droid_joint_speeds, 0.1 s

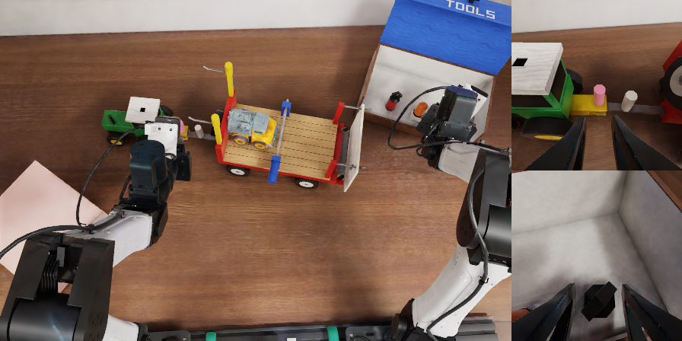R joints -15 116 59 15 16 15, 461 -427 43, 61 -45 -65, -60 -80 -1, 45. L joints -11 95 31 34 -3 -1, 408 181 91, 86 -11 -50, -12 -99 0, 26. Camera 23 28 898, 36 -2 -93, -4 -100 0

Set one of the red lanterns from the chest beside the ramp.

[0.00, 0.00, 0.00, 0.00, 0.00, 0.00, 0.59, 0.00, 0.00, 0.00, 0.00, 0.00, 0.00, 0.74]
